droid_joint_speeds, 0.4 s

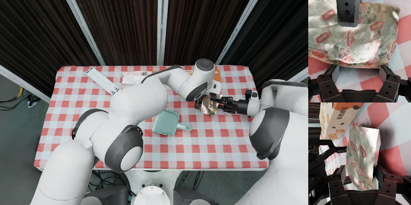R joints -21 39 -13 -114 73 106 -108, 535 -376 36, 34 80 -50, -20 -45 -87, 50. L joints -25 61 -25 -70 16 131 16, 555 -286 20, -5 -16 -99, -95 32 -1, 65. Camera 181 -47 886, 39 1 -92, 2 -100 -1

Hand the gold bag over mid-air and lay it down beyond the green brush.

[0.00, -0.01, 0.00, -0.01, 0.00, 0.00, 0.00, 0.42, 0.00, 0.00, 0.00, 0.00, 0.00, 0.00, 0.00, 0.24]
